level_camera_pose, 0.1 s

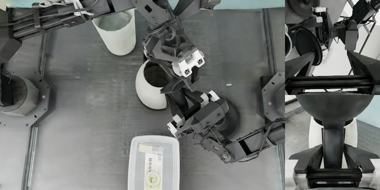R 64 626 151, -58 27 77, 80 -1 60, 30. L 66 476 148, 43 74 -52, 45 -68 -58, 64. Camera 804, -5 97 24, 100 5 0
R516657288442527577580499560030 L517619287543574448545432442064

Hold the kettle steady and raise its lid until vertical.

R516657288442527577580499560000 L517620287542574448545433441064
